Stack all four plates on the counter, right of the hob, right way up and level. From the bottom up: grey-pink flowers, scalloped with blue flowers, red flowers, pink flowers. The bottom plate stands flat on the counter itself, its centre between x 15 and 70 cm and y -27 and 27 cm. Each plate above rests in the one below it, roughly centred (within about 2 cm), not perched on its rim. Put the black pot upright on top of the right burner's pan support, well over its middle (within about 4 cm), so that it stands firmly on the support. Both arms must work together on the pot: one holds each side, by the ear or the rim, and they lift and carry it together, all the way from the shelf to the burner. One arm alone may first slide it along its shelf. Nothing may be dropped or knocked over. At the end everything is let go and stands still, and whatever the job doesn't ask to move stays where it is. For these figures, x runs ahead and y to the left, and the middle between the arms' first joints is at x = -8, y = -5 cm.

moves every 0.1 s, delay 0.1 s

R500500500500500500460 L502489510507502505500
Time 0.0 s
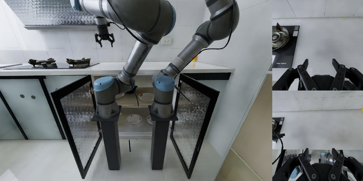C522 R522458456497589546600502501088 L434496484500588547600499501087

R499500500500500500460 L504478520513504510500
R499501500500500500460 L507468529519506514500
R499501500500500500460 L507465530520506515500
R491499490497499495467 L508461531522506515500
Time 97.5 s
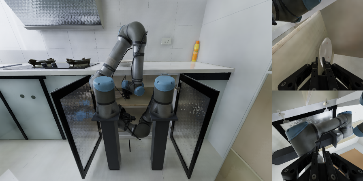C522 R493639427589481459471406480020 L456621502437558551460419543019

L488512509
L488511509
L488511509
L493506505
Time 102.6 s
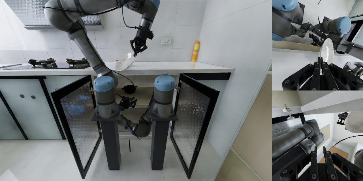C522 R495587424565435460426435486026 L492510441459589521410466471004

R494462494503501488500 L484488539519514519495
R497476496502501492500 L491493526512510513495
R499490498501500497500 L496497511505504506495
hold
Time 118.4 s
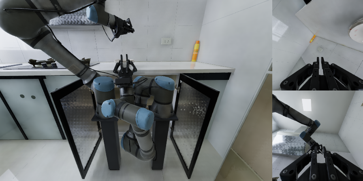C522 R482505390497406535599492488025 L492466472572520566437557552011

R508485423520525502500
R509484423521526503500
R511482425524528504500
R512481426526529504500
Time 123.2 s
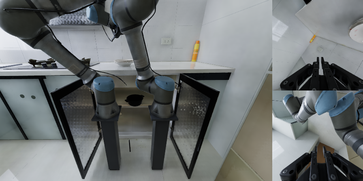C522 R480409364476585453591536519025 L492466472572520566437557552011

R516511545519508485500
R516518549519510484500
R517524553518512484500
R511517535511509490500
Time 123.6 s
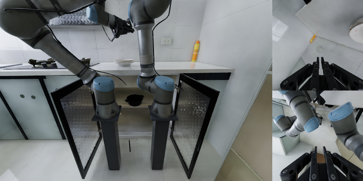C522 R486415384492598481599511512025 L492466472572520566437557552011

R505507514504503496500
hold
hold
hold
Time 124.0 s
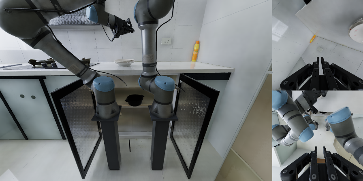C522 R487417387495599485599507509025 L492466472572520566437557552011

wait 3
R511512513507501492500
R521524526513502484500
R533529541518503477500
R538526546518502476500
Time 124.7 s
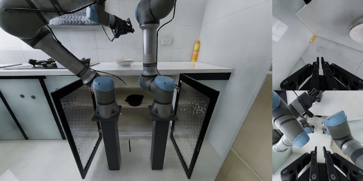C522 R493423395510599498599490507025 L492466472572520566437557552011

R530523548516500482500
R519524547514499489500
R508531548511499498500
R504537548510500501500
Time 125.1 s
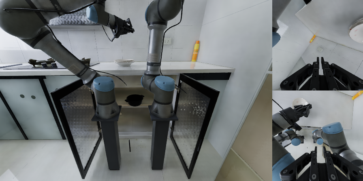C522 R501432413526595517596473503025 L492466472572520566437557552011

R501527532506500501500
R501511513
hold
hold
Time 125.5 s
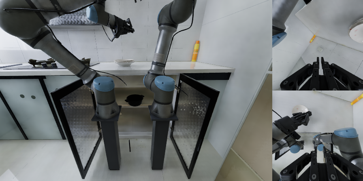C522 R501439420525594522596474502025 L492466472572520566437557552011

hold
hold
R504519500494496500500 L506520493495503502514
R508538499489491499500 L511540485491506504514
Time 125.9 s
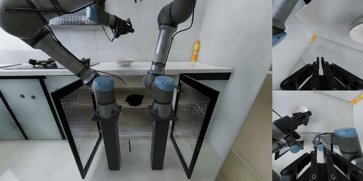C522 R501440420525594521596474503025 L492467472572520566437557552011

R513559498483486500500 L516559477487510505514
R514564497483485501500 L516561475486511505500
R514570497482484503500 L514562474485511504500
R514571496484484503500 L514562473485510504500
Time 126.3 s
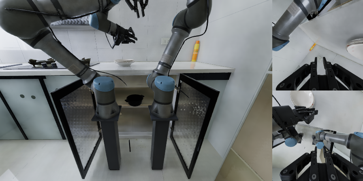C522 R506463420523597505594477526025 L498489463578536551440562549025

R512573495484483504500 L512561470486510504500
R512573494485482504500 L512561468486510505500
R509572492486480504500 L510561465486510505500
R509571490487478503500 L510562463486510505500
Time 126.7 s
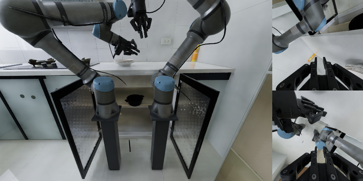C522 R511490417519598490586488550025 L502511452581548533442568545025

R507564490489480503500 L509555465489510504500
R508558492490482504500 L508549469492509503500
R507551492491485505500 L506543476494507503500
R507550492491485505500 L506542479494506503500
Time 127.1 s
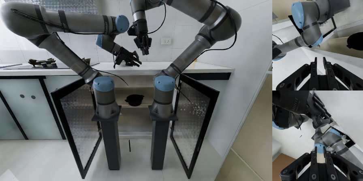C522 R513512414519597482571500570025 L506531440582555518444571543025

R506549492492486504500 L506542486495504504500
R506549492492485504500 L507544488496504504500
R506549492493486505500 L507545494498502504500
R507550492492485505500 L507545497499502505500
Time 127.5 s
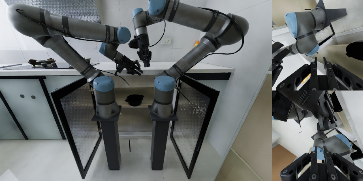C522 R516530411518595475557511582025 L508546436580559511442570542025

R507551492493486506500 L508546501500501505500
R507551492492485506500 L508547502501500506500
R507551492493486507500 L507547505502499505500
R507551493493486507500 L507546506502499506500
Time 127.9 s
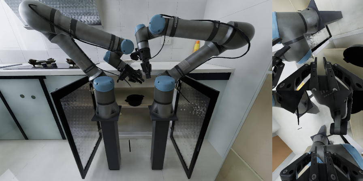C522 R518549408516594469540523589025 L511563437576565511438566543025

R507550494494487508500 L507546512503498505500
R506550495494487509500 L509545515504497506500
R506545499496489509500 L508540520505495505500
R505540501498491508500 L508535522505494504500
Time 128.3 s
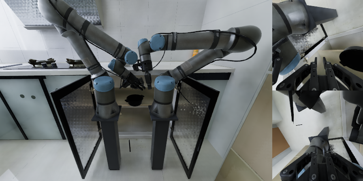C522 R521567407512593464522533592025 L514579442570569517432559543025

R504533505500494506500 L507528524506493502500
R503529507501494505500 L507524524506493501500
R504526511502495504500 L506519525507493500500
R505525512503495503500 L505517526508493499500
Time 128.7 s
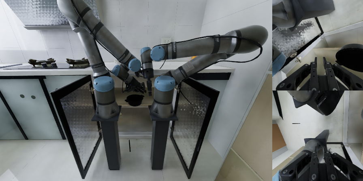C522 R522578409508593465512534593025 L516588451567569528427555541025

R507525516505497502500 L506515528509492498500
R507524518506497501500 L507514528510492497500
R509523520507496500500 L507513528510492497500
R509523520507495499500 L506513526510492496500
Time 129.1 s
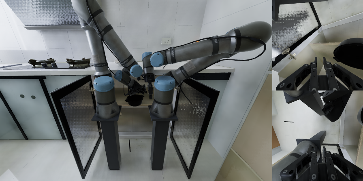C522 R524586415508596472508527596025 L518594461565563543424552540025

R508521520508494499500 L504512524509492496500
R506520520508494498500 L501511522509493495500
R503518522509492497500 L495509523509492495500
R501518524509490495500 L491509524509492495500
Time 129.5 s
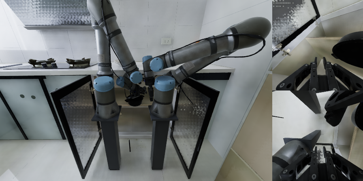C522 R527594423511598483500517598025 L518598470564553556423551539025

R494519532512485493500 L478510527510489493500
R489522539514482490500 L467512530510487492500
R481523547517478489500 L450512530510485492500
R477523550517478488500 L444510529508485494500
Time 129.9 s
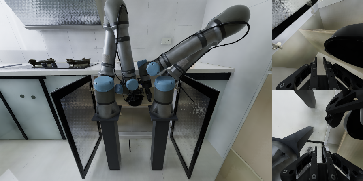C522 R523601436523597503480501598025 L508601480558539571423554533025

R477522551517479491500 L441507524506486496500
R479522550516482494500 L443504520504486497500
R485516540512486498500 L456502513502490498500
R489512531509489499500 L466501508501492498500
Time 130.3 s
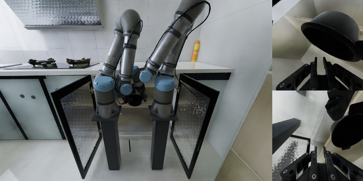C522 R514609454527592529457484589025 L487603487546532583420556523025

R495505516504494500500 L485501504500497499500
R498502507502498499500 L493500501
hold
hold
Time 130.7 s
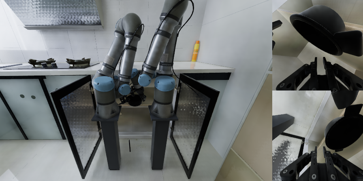C522 R513610458526590534453481586025 L483604488544532584420556521025

hold
hold
R496502506502497501500 L493501501500498500500
R494504512504495501500 L486503502500497500500
R493506515504493501500 L480506502499496501500
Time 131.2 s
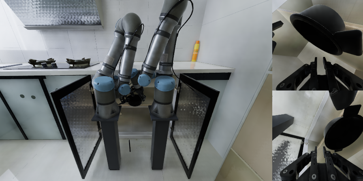C522 R512611459524590536451479584025 L481604488543532585420556519025

R493506513503494501500 L480508501497497501500
R493507510502494502500 L482512499495497502500
R494509508501495502500 L483514498494498502500
R494512504498496502500 L488518495493499504500
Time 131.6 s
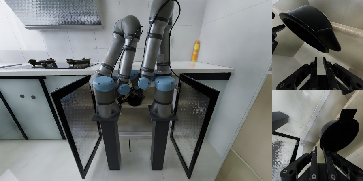C522 R509613463519589541445475580025 L474608488539537584418555514025

R494515501497498502500 L491521492491501504500
R491510497497498503500 L500521489490503505500
R490505496498498504500 L504521488490504505500
R493500497499498503500 L506512493494502503500
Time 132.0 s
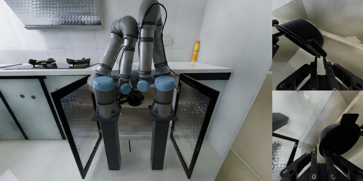C522 R506617463514591538443476579025 L472615484538549578415552509025

R497501499 L503505497
L501500500
hold
hold
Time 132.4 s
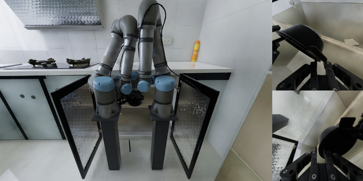C522 R505617463513592538443475578025 L473616484538551577414551508025

hold
hold
R501500500500501500475 L500500500500500500474
R501500500500501500475 L500500500500500500474
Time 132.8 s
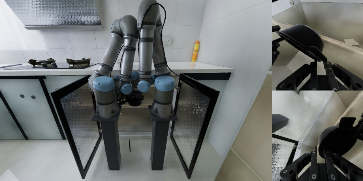C522 R505617463513591538443475578023 L473616484538551577414551508025

R501500500500500500477 L500500500500500500475
R500500500500500500488 L499501500500500501485
R500500500500500500488 L499501500500500501485
R500500500500500500488 L499501500500500501485
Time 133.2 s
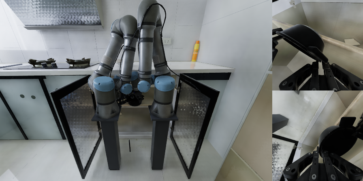C522 R505617463513591538443475578012 L474616484538551577415551509015

L500500500
L500500500
hold
hold
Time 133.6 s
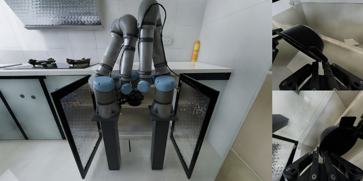C522 R505617463513591538443475578012 L473616483538551577414551509015

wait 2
R504497502501499498490 L504498502501499497490
R509494504502498496490 L507497502502498495490
R511491505502498494490 L510496502502497494490
R511491504502498494490 L509496502502497494490
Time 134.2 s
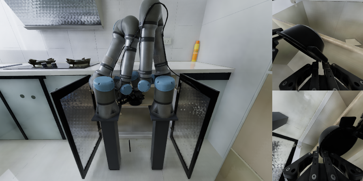C522 R507615464516590540441476577012 L476615484539548578417554508015

R510489503502498493490 L509495501502498493490
R511487501502498493490 L510494499502499492490
R507491500501499495490 L507496499501499495490
R503496500 L503498500
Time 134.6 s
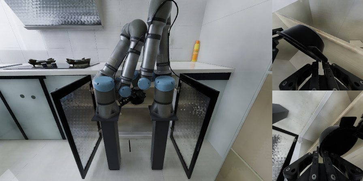C522 R511611465523587543437480575012 L479614484541543580421561508015

hold
hold
hold
hold
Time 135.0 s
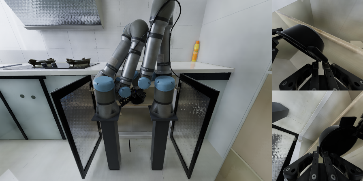C522 R511611465523587543437479575012 L479614484541543580421561507015

R506495497499501497490 L508498497500501497490
R513489493499502494490 L516496495500502494490
R520486487498504492490 L525496491498504492490
R522487484498506493490 L528498490497506493490
R525489479496508494490 L533500486495509494490
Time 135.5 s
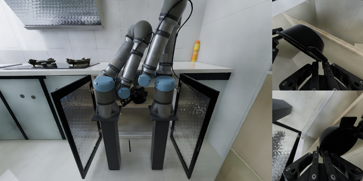C522 R518607461532586540439486578012 L487612482548541578427567510015

R527489476495509495490 L536500484495510494490
R528489473493510496490 L539499481494511495490
R529489472492511497490 L540498481493510496490
R527490472492511498490 L538497480492510499490
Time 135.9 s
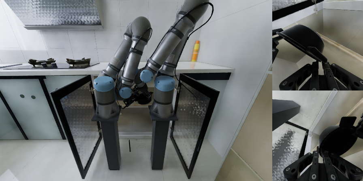C522 R528603452542586529449496586012 L500612476560542568433573514014

R526491473492510500490 L535497479492510500490
R521493475492509502490 L529498480492509502490
R518495478492508504490 L525499481492508503490
R513497481493506506490 L517499484493506506490
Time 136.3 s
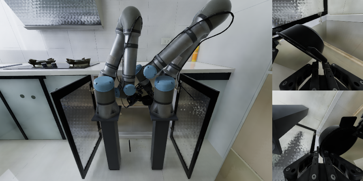C522 R536601444543589517458504591012 L511612470566549557434573514014

R511498484494504507490 L513498485494505506490
R506500488495503508490 L507497488495503508490
R504501490495503508490 L504497489495502508490
R500501492496502510490 L499496491496502510490
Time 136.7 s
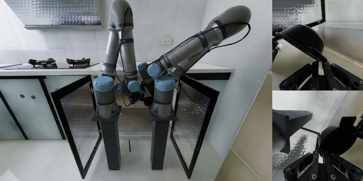C522 R540600439535593506463508593012 L515611465563560549427567512014

R498501492496501511490 L497495492496502510490
R493498493497501512490 L492492493497502511490
R490496493497502511490 L489489494497502511490
R484489492497502510490 L484483493497502509490
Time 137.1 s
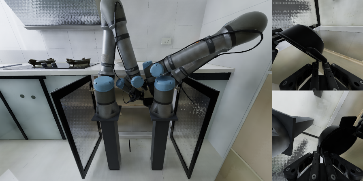C522 R538600436522598501464507593012 L512608462556570545419557511014

R481483491496502508490 L482479492496502508490
R476478487493503507490 L478478487494503506490
R474477484492504507490 L477480484492504507490
R475476479489503506490 L477481478489503505490
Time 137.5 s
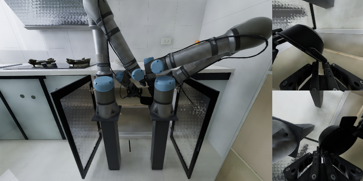C522 R530593431512599493467511594012 L505601458550578537414550510014

R478474477489502504490 L479482475488502504490
R482469474487501502490 L484480471487502501490
R486465474487502500490 L489477470487502500490
R492462476488502499490 L495474473488502499490
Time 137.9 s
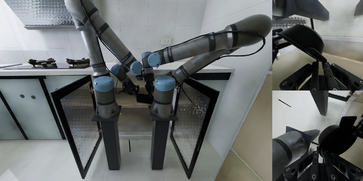C522 R524583422509597478468524592012 L498594448549584523413549504014

R495462479490502499490 L499472477490502499490
R497465484493502500490 L500472482493502499490
R496468486494502501490 L499473485494502500490
R494470489496503502490 L497473488495502501490
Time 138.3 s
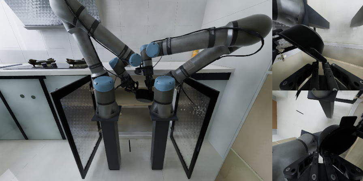C522 R522570416509594467471534589012 L498584440550586513413550501014

R493470490496503502490 L496472490496503502490
R490470492498503503490 L493470493498503503490
R489471493498502504490 L491470494499503503490
R486473494500502504490 L488470496500502504490
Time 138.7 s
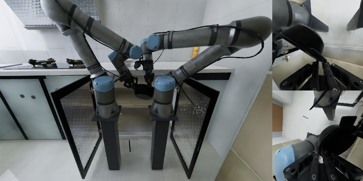C522 R520559412505593464473536589012 L495574437547588508412547502014

R484473495500502505490 L486471496500502504490
R482473495502503505490 L484469498501503504490
R480472496502503505490 L482468498501503504490
R479472495502502505490 L480467498502503504490
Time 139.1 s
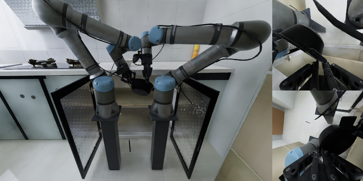C522 R514550410499594465474534591012 L489563436543590508410542506014

R478472496502502505490 L479467498502502505490
R478471495502502505490 L480466497502502504490
R479470495501502504490 L481466496501502504490
R480468494500501503490 L482466494500502502490
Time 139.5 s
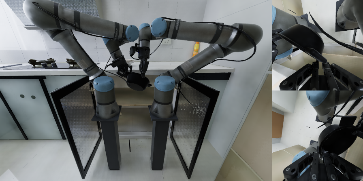C522 R506540408493594467475530592012 L482550435538592509407537508014

R480468493500501503490 L482467493500502502490
R487479495 L489479495
R494491498 L496491497
L501499500
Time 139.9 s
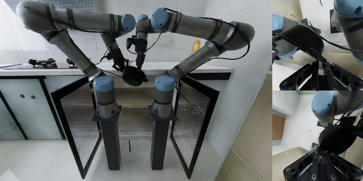C522 R501532407490594467475530592012 L477542434536593508407535510014

hold
hold
hold
hold
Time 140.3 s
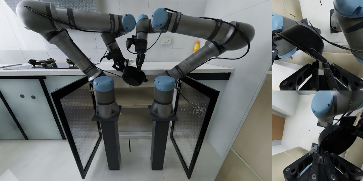C522 R501532407490594467475530592012 L477542434536593508407535510014

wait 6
R494487498 L496487498
R489476497 L490475496501500501490
R483468499502499501490 L484465498502499501490
R483470502504499501490 L483465502504499500490
R481471507507499500490 L482464507506499499490
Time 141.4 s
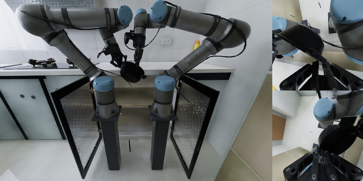C522 R497522406490594469474528592012 L472532433534593511406533510014

R480471509508499499490 L481464509508499499490
R478471513510498499490 L478462513509498499490
R477470515511497500490 L477459515510497499490
R474468520513497500490 L473456519513497499490
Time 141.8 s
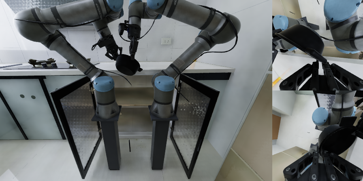C522 R489512410491597479472517594012 L464518437535591521406533512014

R471467523514497499490 L470454521515497499490
R480479516510498499490 L480470514510498500490
R491491507505499500490 L492487505504499500490
hold
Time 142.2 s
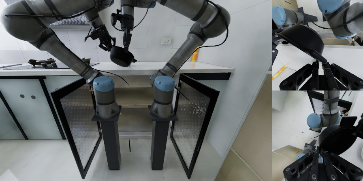C522 R482503415492599491469506595012 L456507443534588534406532513014

hold
hold
hold
hold
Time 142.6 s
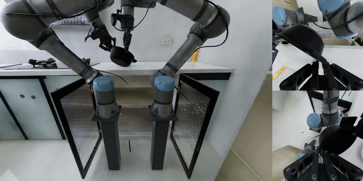C522 R482504415492599491469506595012 L456507443534588534406532513014

hold
R488488511506499500490 L488483509505499500490
R476477520511498500490 L476466518511498500490
R467469528516497500490 L466454524516498499490
R467470528516497500490 L466455524516497499490
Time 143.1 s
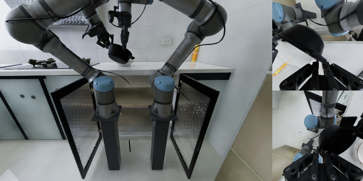C522 R475497421492600502467496594012 L449497448533583544406530514014

R468471528516497500490 L467456523515498499490
R469472529516498500490 L468457523515497500490
R469473529516497501490 L468458522515498500490
R468473530516497501490 L468459522515497501490
